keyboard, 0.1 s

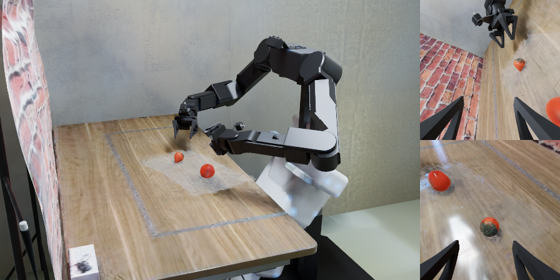R -120 692 1947, -15 53 -83, -98 2 18, 65. L -4 611 1703, -61 15 78, 40 91 14, 61. Camera 792, 0 34 94, 100 0 0

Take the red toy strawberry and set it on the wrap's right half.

R> r2 w1
